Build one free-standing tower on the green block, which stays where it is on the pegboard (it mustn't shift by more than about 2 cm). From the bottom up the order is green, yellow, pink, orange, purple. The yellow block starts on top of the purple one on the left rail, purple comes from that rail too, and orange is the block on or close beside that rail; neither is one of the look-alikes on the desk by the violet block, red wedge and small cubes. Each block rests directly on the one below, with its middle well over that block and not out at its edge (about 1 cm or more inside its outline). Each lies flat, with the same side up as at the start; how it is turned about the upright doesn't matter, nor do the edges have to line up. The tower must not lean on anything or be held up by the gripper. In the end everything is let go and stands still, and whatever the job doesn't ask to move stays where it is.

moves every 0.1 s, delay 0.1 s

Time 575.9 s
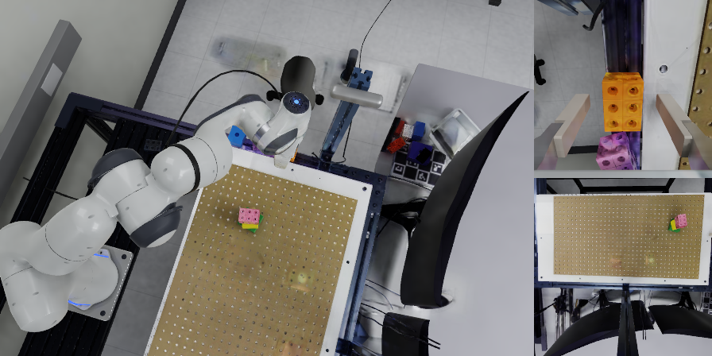C572 R517803369499600499469498405079e432692301

R498505500
R498501500
hold
hold
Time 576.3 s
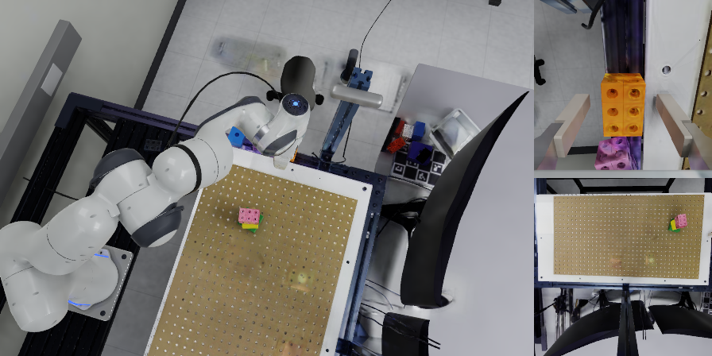C572 R517805369499600499469499405079e432692302

R498500499
R498499498
R498497498
R498496498
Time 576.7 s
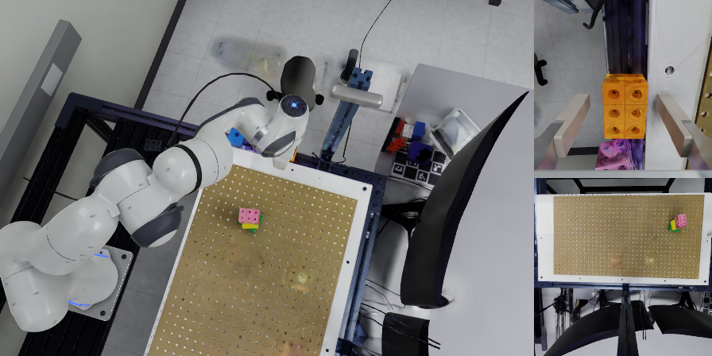C572 R517806369500600500469500405079e432692302

R498496498
R499497498
hold
hold
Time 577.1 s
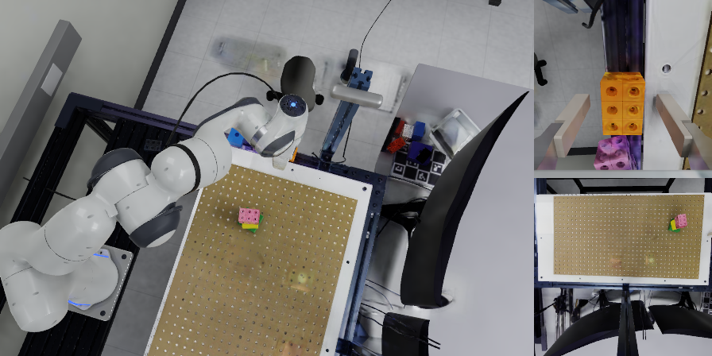C572 R517805369500600499469500405079e432691301

hold
hold
R501501501501500500460
R501501501501500500460
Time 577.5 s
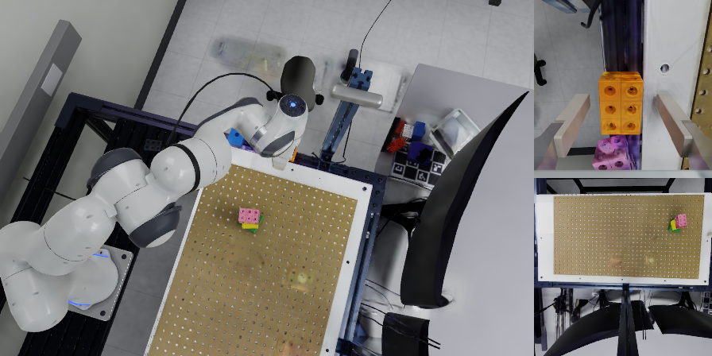C572 R517805369500600499469499405072e432691301

R501501501501500500460
R500501500500500500460
R500501501500500500461
R500501501500500501462
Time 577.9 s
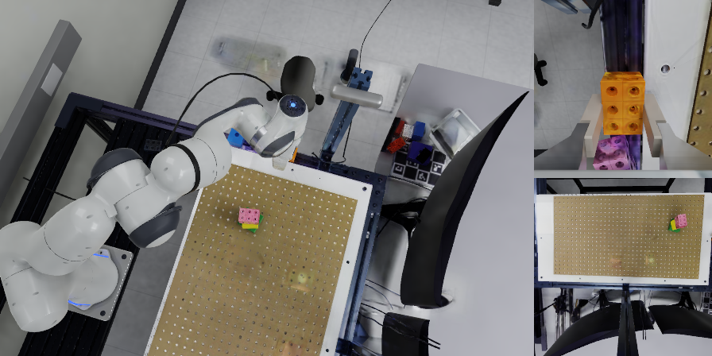C572 R517805369500600500469500405040e431691301

R500501501500500501462
R497494499
R495488497
R495474497
R495460497
R496459500
R497463502
